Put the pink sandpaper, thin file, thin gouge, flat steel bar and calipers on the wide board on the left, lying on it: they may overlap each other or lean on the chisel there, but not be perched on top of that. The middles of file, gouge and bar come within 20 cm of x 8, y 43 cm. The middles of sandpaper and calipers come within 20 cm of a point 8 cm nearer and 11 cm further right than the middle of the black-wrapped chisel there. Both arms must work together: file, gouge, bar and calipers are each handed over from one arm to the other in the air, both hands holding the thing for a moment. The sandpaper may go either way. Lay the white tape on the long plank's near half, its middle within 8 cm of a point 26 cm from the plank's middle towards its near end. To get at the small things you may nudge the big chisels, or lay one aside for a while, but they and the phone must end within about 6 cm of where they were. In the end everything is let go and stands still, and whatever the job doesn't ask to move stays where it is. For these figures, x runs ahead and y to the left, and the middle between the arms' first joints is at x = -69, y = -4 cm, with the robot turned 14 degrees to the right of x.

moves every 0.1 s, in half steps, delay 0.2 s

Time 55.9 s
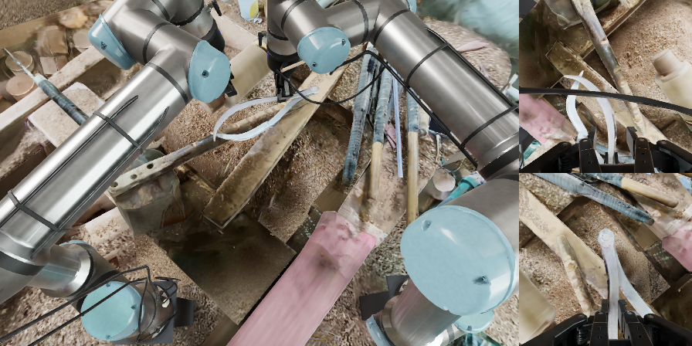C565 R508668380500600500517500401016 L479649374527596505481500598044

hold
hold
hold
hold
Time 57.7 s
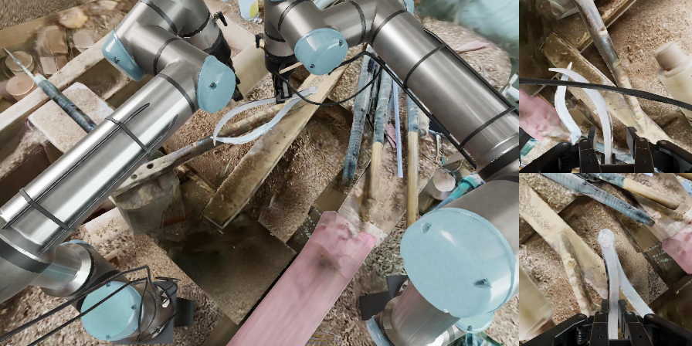C565 R508668380500600500519500402016 L483657375531595506481500598044

L524554499500500492500
L512530499
L506516498
L504508500
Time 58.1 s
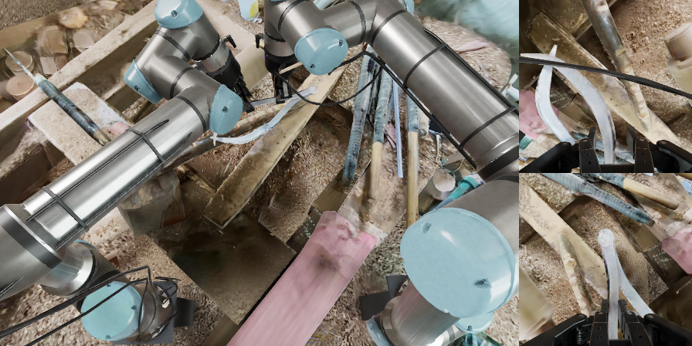C565 R508668379500600500519500402016 L489669376536593507481500598044

L502504500
hold
hold
hold
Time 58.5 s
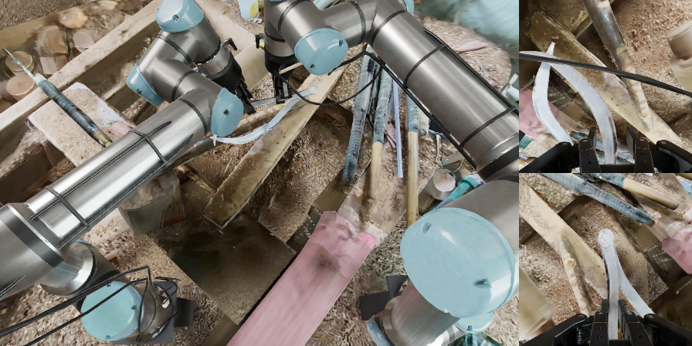C565 R508668379500600500519500402016 L489670376537593507481501598044

hold
L500500500500500500460
L500500500500500500460
L500500500500500500460
hold
R500500496 L498500502502500502470
